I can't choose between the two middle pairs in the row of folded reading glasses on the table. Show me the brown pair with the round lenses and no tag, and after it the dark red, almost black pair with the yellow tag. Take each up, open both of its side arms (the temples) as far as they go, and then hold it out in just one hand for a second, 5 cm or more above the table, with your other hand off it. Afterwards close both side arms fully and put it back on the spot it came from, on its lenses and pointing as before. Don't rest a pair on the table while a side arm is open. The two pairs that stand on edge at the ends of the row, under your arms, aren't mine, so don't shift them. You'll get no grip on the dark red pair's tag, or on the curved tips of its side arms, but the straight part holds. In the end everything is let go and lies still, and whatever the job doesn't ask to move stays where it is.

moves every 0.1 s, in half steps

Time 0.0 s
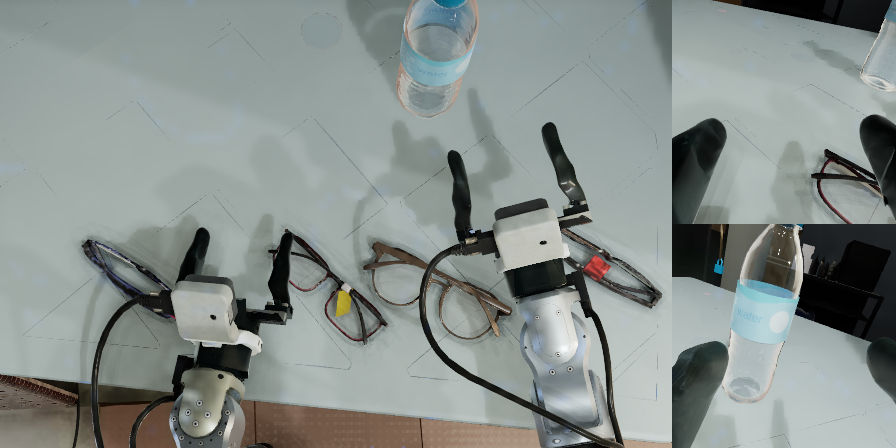C574 R535678320478486596595473518071e553685230 L477699305514513598598482488071e475684215

R499502490492494497460 L500482500503504510500
R498506480482486494460 L500464498506510519500
R497508470473480492473 L501446494509516531500
R495508465469476491492 L503440490511518537500
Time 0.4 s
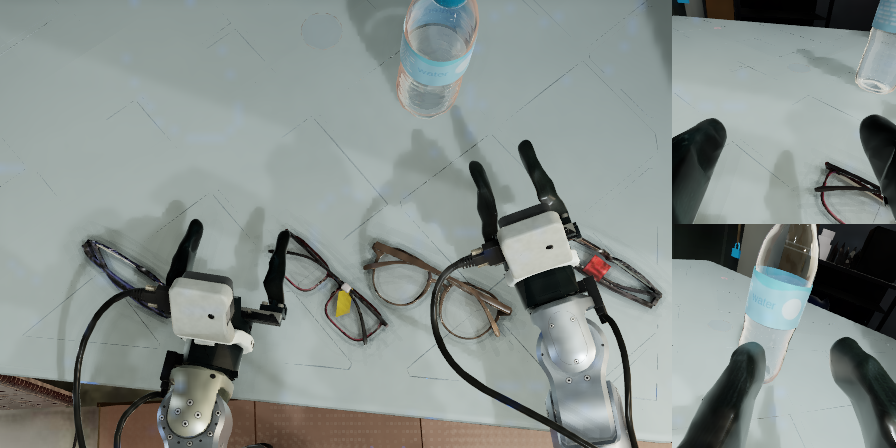C574 R534679316469497595591471529032e556685228 L477692304519511598598494482071e472684214

R491512461465474491500 L503440486511520539500
R494516459463472489500 L499444484510520541500
R494520457463472489500 L496448480510520541460
R496522457463472491500 L494452477510518541460
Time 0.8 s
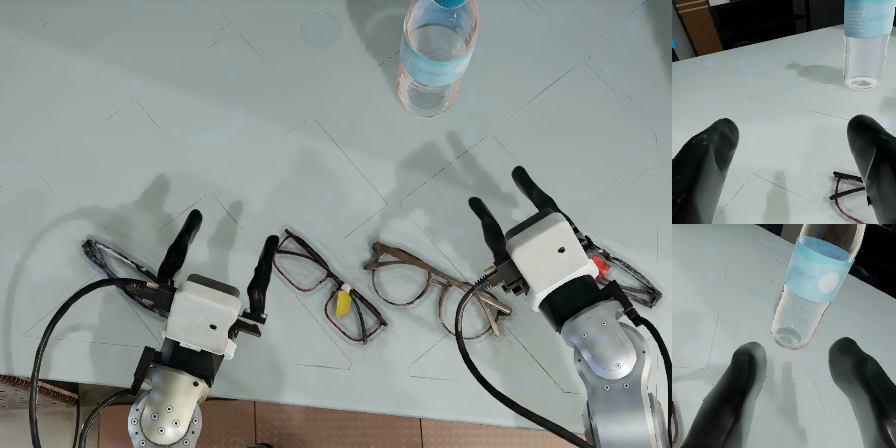C574 R533682310454520587582472549031e563684227 L477683301529510595593519469048e465682212

R494524457463474491500 L494456475511518539473
R496524457463474491500 L490456475513518539492
R496524457463474491500 L488460475513518539500
R496526457461474490500 L486460473515518539500
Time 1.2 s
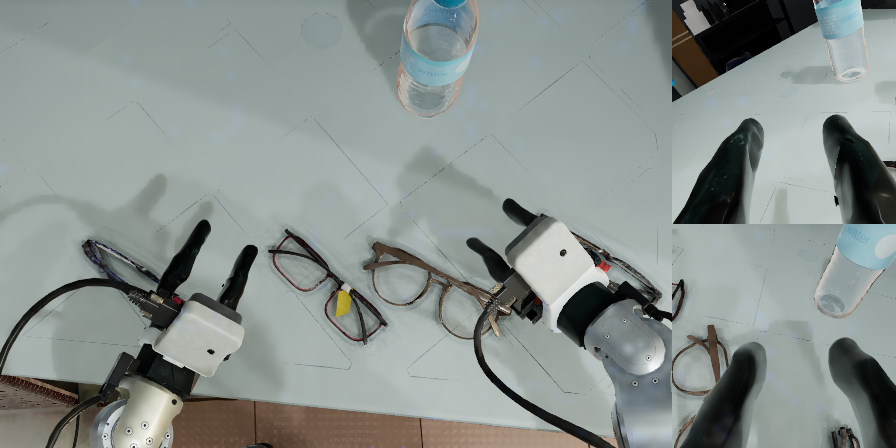C574 R532686302443541572571479568031e569680230 L477676297539512591581542459031e457679210

R496528457463474491500 L482462472515518539500
R500530458463476491500 L480464472515516539500
R500520472474486494500 L483474482510510527500
R504520478476488494500 L483476486510506523500
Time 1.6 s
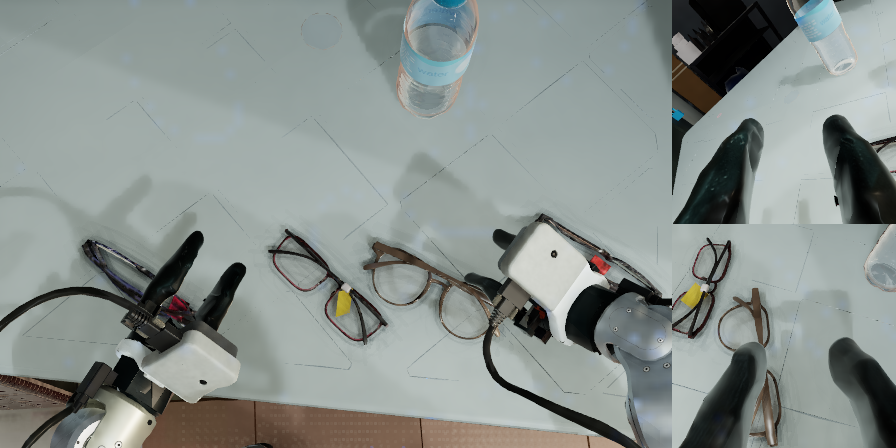C574 R531690296438556555559488580031e573676233 L476672293547515587567559454031e452676208

R504518480480488496500 L483480488508506521500
R506518480480488494500 L481480486508506523500
R503514484482492496500 L481482488508504519500
R505510488486494497500 L481482490508504519500
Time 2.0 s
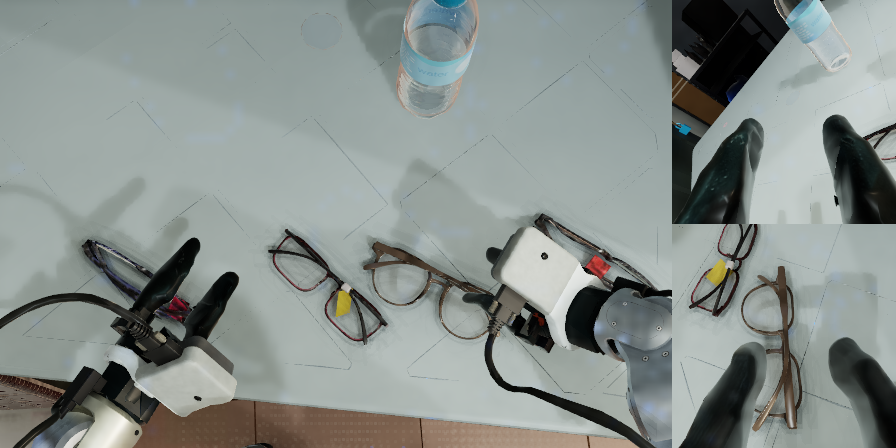C574 R530693292436563543552495585031e574674234 L475670290550517585557567453031e449674207

R507510491488496497500 L481484490508504521500
R509510491488496497500 L479484490508504521500
R507508493488496497500 L479484488508504521500
R508504497492498499500 L481486492507502515500
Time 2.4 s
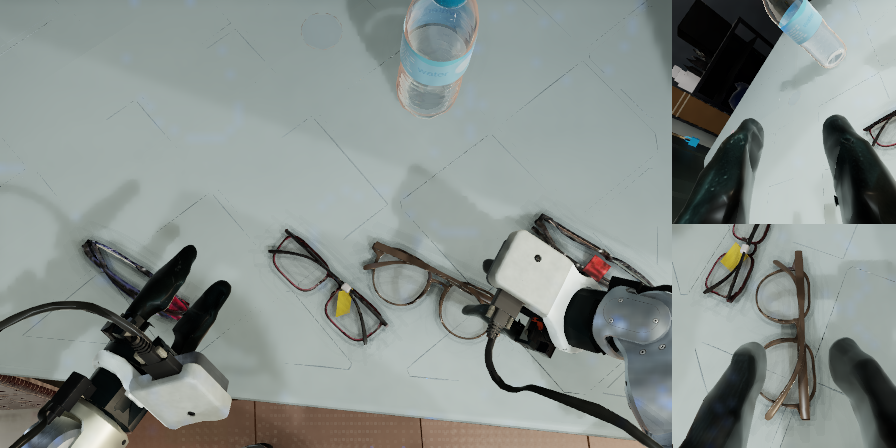C574 R530695290435567536548499588031e575673235 L475668288553519583547574453031e447672206

R508500501 L482488498505498508500
R510498505 L484490501504496504500
R508496505 L484492503504496504500
R508496505 L484492503502496504500
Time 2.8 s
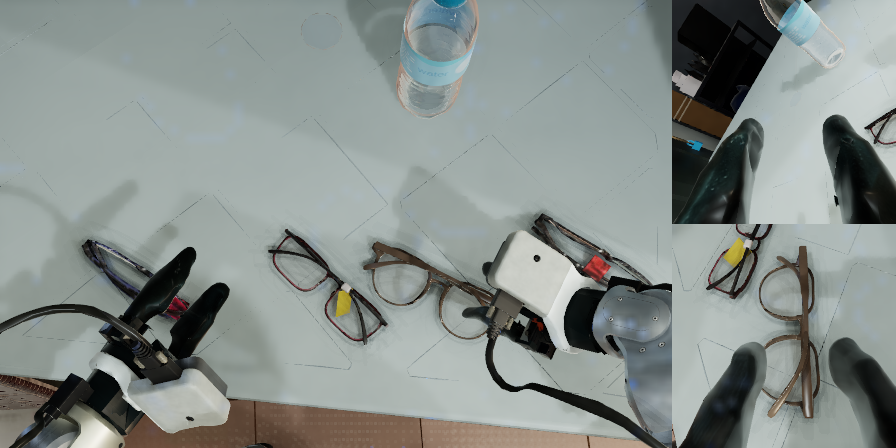C574 R530695289435568535547500588031e575673236 L474668288553519582545576453031e446671206

R508496505 L484494503502496504500
R508496505 L486496503
R506496505 L490498503
L494500501
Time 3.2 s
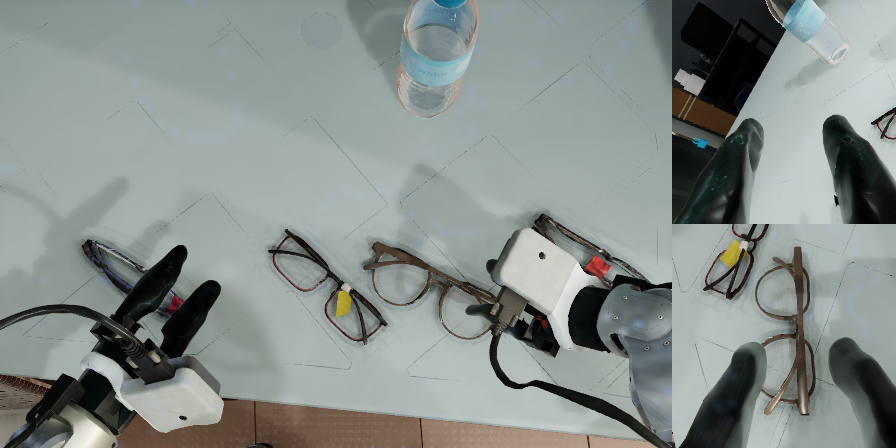C574 R531695290435567536549500587031e575672236 L473667288552519583545577454031e446671206

hold
hold
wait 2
R487516511497500492500 L497494492505506512500
R474534520493500485500 L494490481510512527500
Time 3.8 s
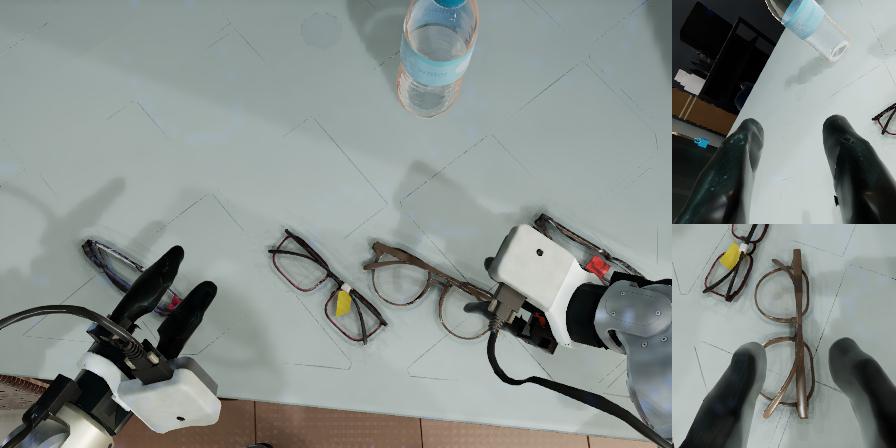C574 R529695291436568535548501588031e574672237 L472667287552521583541579454031e445670205

R466552525491498483500 L492486475513518537500
R468560523493500483500 L492486477513520537500
R475546516497500490500 L494488479513520537500
R485530509499500494500 L494490479511520537500
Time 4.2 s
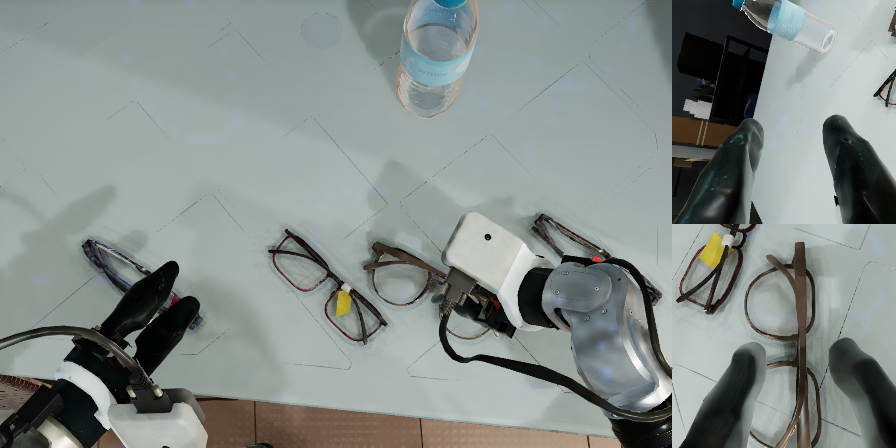C574 R524703294440574531548502588031e568672242 L471664283556528578516589457031e441665204

R493514505 L492492479511520539500
R493506505 L492492481513520539500
R494502503502498498469 L495494490508512525500
R494500501502498498469 L496496496505506510500
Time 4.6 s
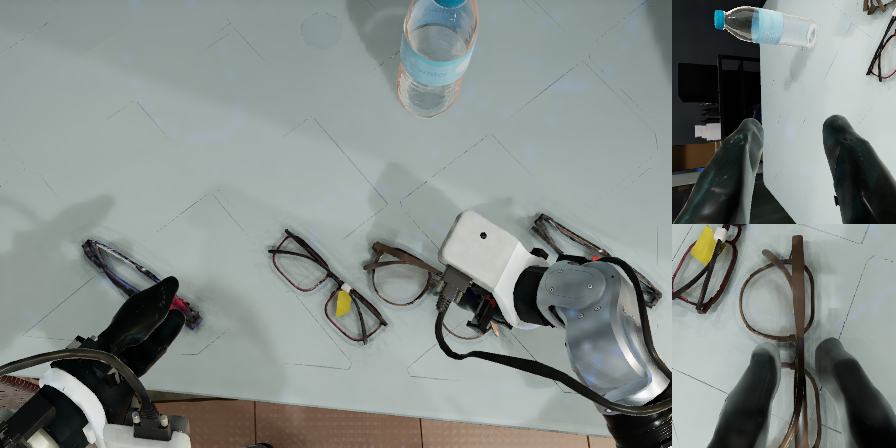C574 R524705295441575531548502588010e568673242 L470664280558535574493592462031e439661204

R494500501504498498484
R494500501
R496498502
hold
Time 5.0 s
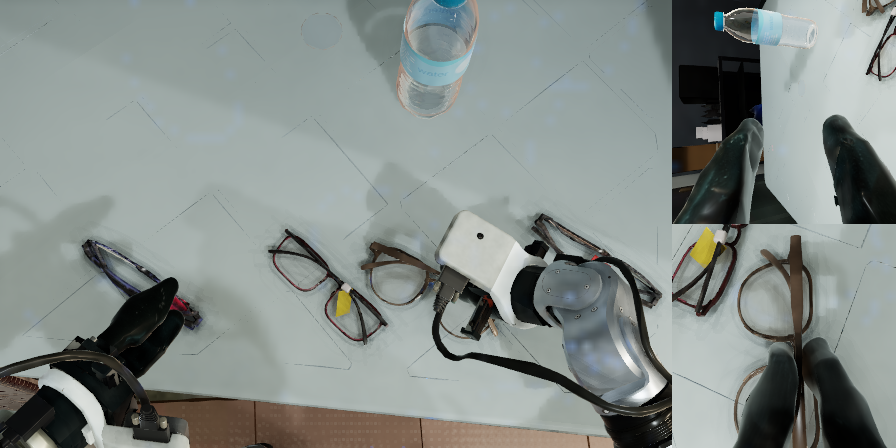C574 R523705295441574532548501588004e567673242 L470663280558535574493592462031e439661204

R492484499500498504498 L498498500502502504500
R486468499499498508498 L500498498505506510500
R474448498497496516498 L498500496508512523500
R466438499496494522498 L498502496509516533500
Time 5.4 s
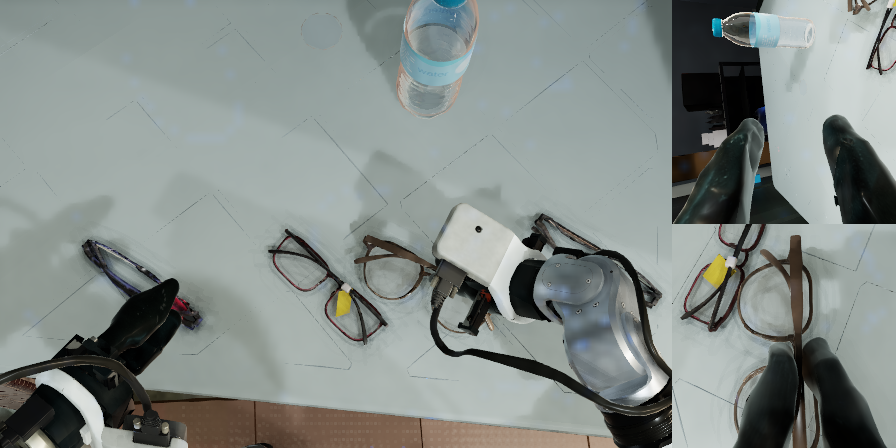C574 R521699296438572531546502589004e567671244 L470663280558537572483592466031e438659205

R456436496494494526498 L498504496509518537500
R454438496494494528498 L500506496509518537500
R448442495493492532498 L502512496509518537500
R446444495493492536498 L502516498509518537500
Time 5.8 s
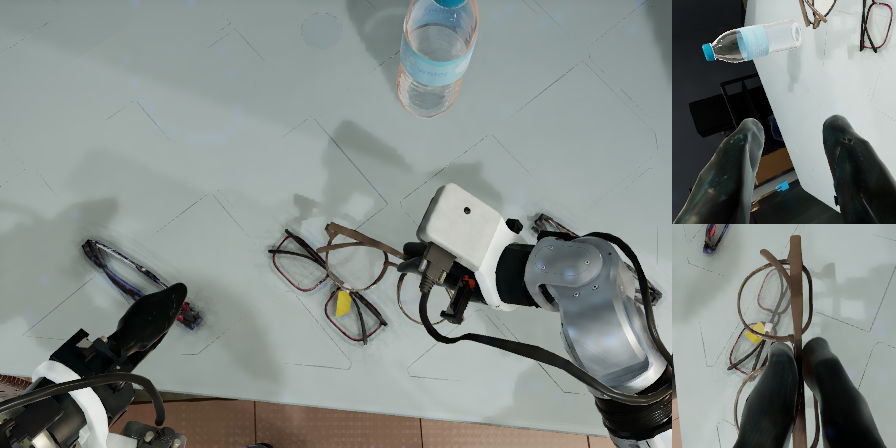C574 R512689295426561527542511590004e563670247 L470663280557545569459588476031e437656208

R440448495492490539498 L504518502507518535500
R436450498492490541498 L507520507507516535500
R432456498492488541498 L509522511505514529500
R438462499494490540498 L511524511504512524500
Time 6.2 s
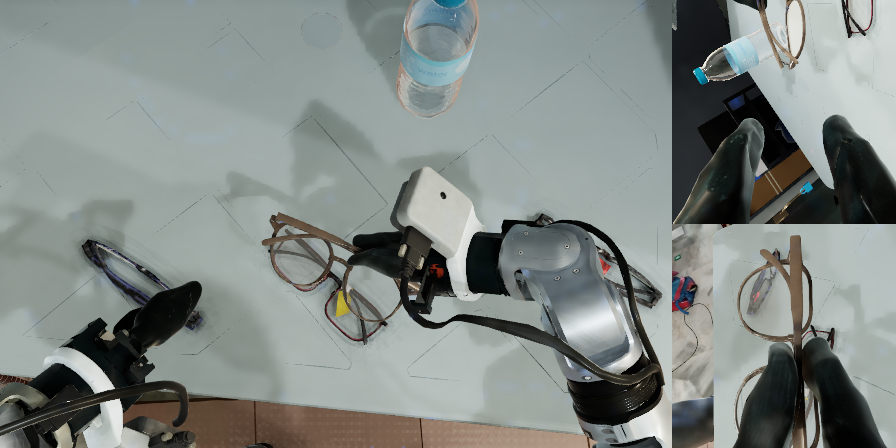C574 R501681295412543520532524592004e557671248 L471665281554552566441579486031e437655212

R458474498496492528498 L507520507501508514500
R464480499498494524498 L509518509499504510500
R466482499496494522498 L509518511499504506500
R462480497498492524498 L511516511499504506500
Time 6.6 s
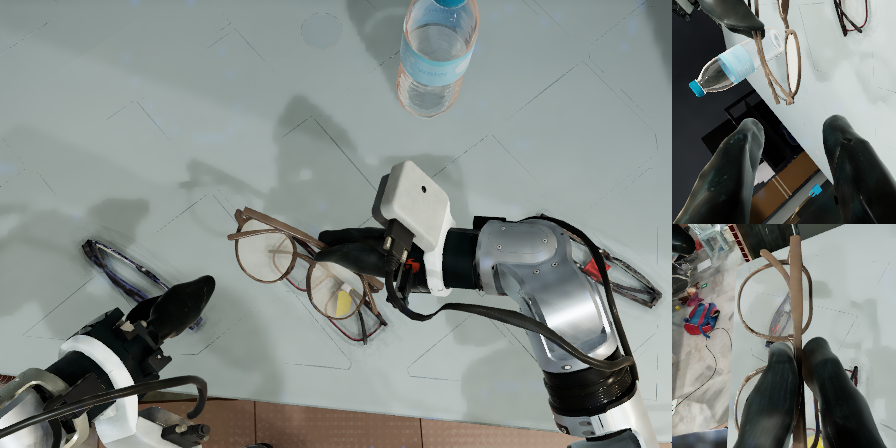C574 R495679295407532517526529592004e553671248 L473667283553554565435576489031e437655214

R470484497498494520498 L507516509
R478486496499494514498 L508512505
R482486496499496512498 L506510505500500502500
R482488496499496512498 L505510507
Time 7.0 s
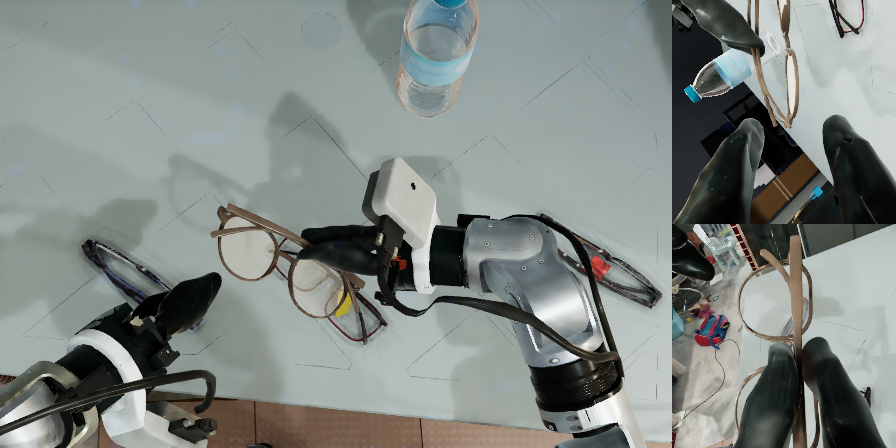C574 R491677295404525515522532592004e550671248 L473669284552556565433574490031e438656216

R480486496499494514498 L507508509
R478488496497494514498 L509508507
R478486496499494514498 L509508507
R486488497499496510498 L505506507
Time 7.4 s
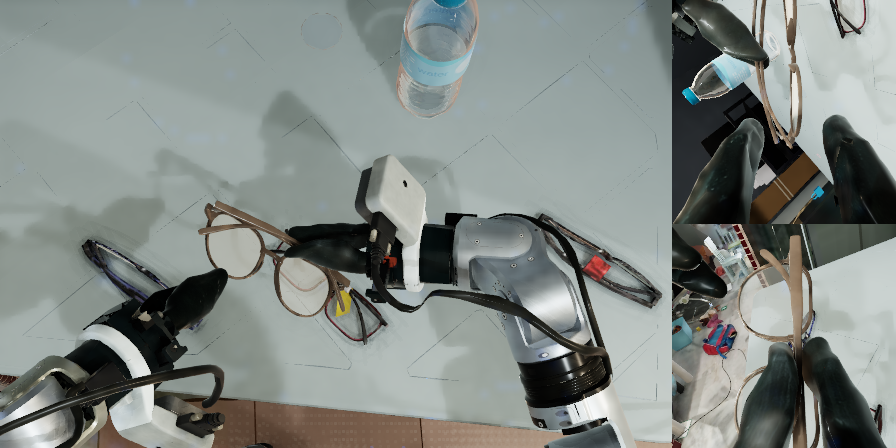C574 R488677295403519513519534592004e549671249 L474670285552556565433574490031e438657217

R490490495499496506498 L504504504
R493490493 L502504502
R494490495 L504502500
R494490495 L504502500
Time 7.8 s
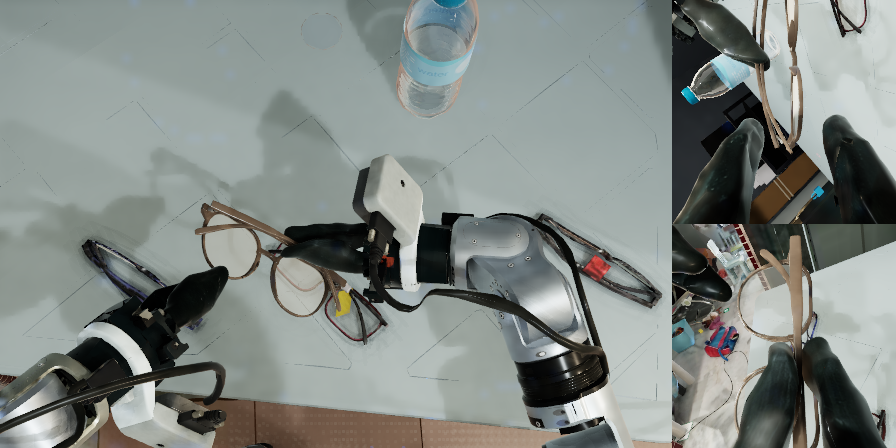C574 R488676295402518513518535592004e548671249 L474670285552556565433574490031e439657217

R494492495 L504502500
R496496496
R498498496
R498498498
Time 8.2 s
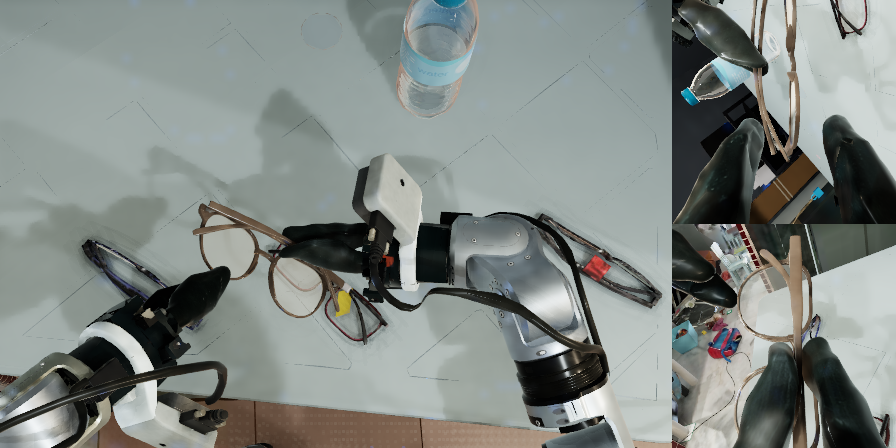C574 R487675295402517511517535592004e548671249 L475670285552556565433574490031e439657217

hold
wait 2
L507512513502502500500
L514524525506504501500
L508524521504504502500
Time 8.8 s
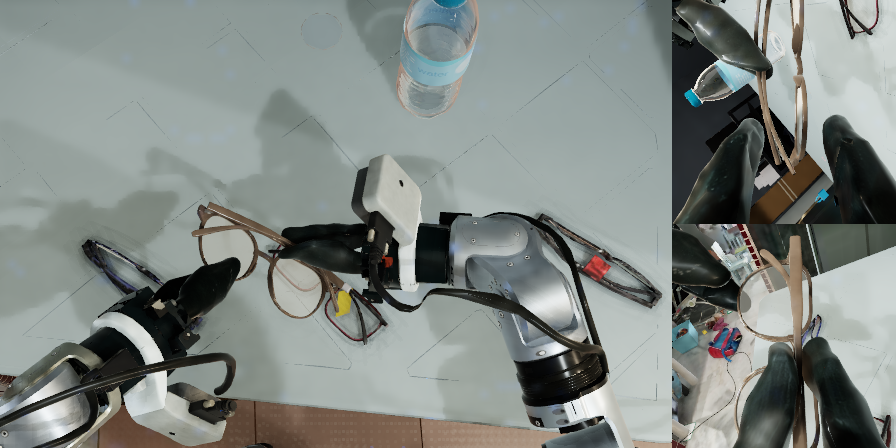C574 R487675294402517511517535592004e548671249 L477672288554554565434575492031e440659219

L503520512502502504488
L503514508500500502488
L503508506500500502475
L502504504500500502481
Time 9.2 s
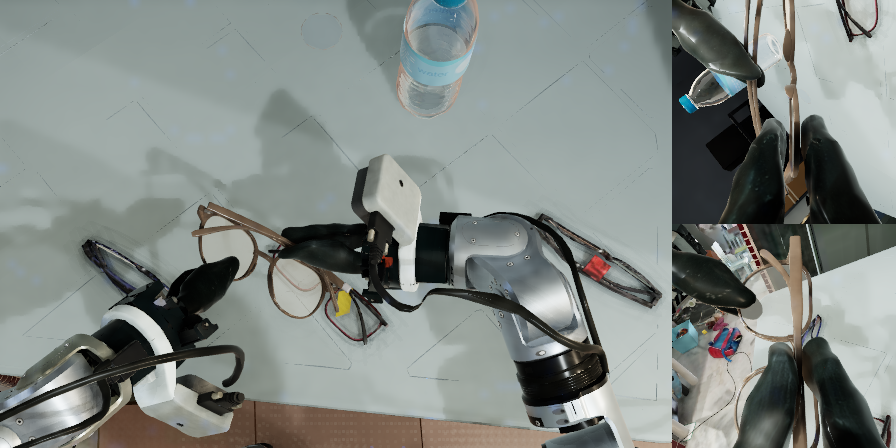C574 R487675294402517511517535592004e548671249 L478674289554555565433574493005e441660221

L498502502500500502493
hold
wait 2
R500500500500500500521
R500500500500500500521
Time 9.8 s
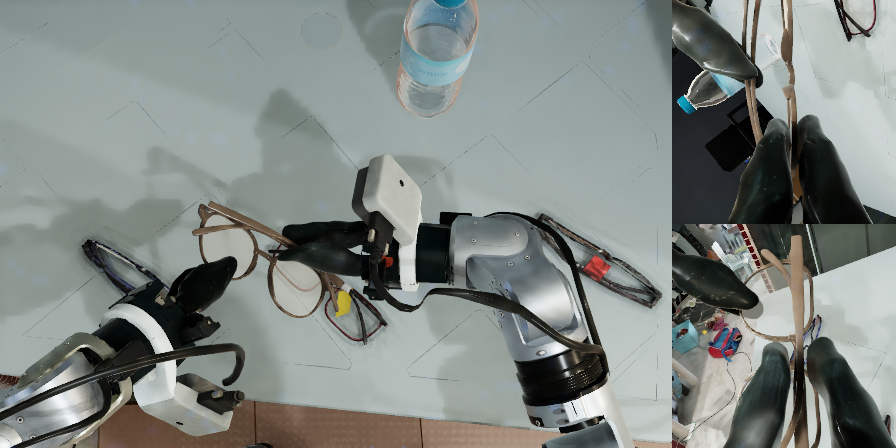C574 R487675294402517511516535592015e548671249 L478674289553555564433574493003e441660221

R500500500500500500514
hold
hold
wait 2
R512502497500506504500
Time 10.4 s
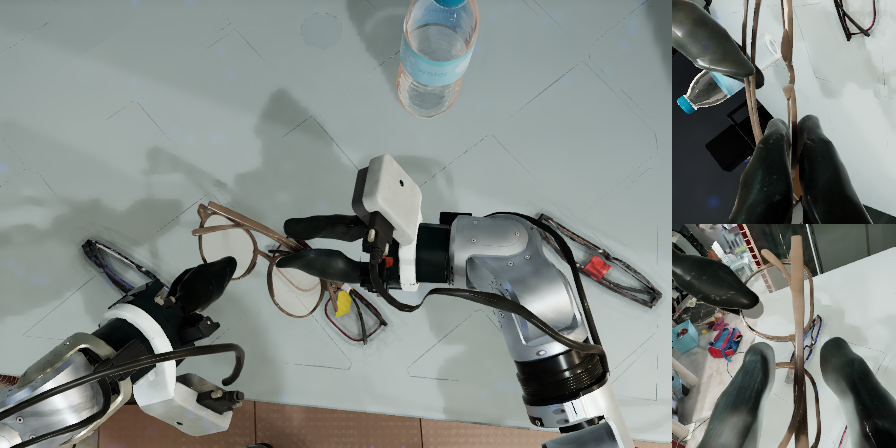C574 R487675294402517511517535592022e548671248 L477674289553555564433574493003e441660221

R520504496499512506500
R523504494499514508500
R522500498499512508500
R518500500499508506500
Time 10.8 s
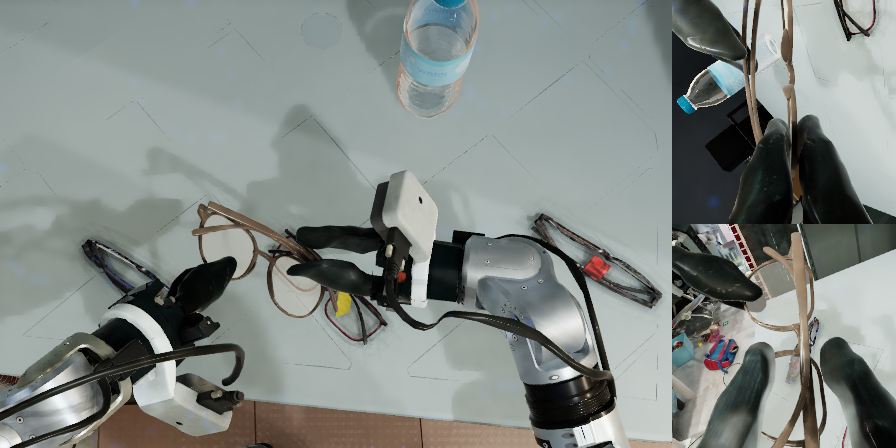C574 R490676293402512517520536591022e550675245 L477674289553555564433574493003e441660221

R518502500498508504500
R518504500498508504500
R520506498498510504500
R518506498498508504500
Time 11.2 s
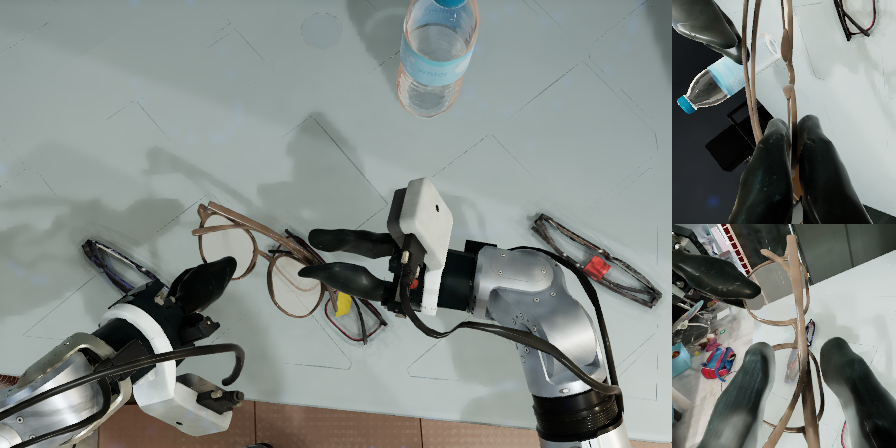C574 R492676293403509521523537590022e551677242 L477674289553555564433574493003e441660221

R512504499498506502500
R508504501
R506504501
R504506500
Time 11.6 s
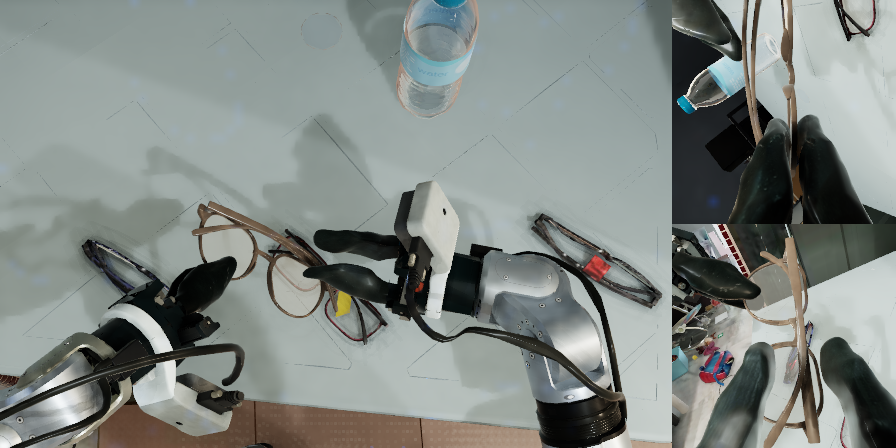C574 R493676293403508522524537590022e551678241 L477674289553555564433574493003e441660221

R504506500
R504508500
R504506500
hold
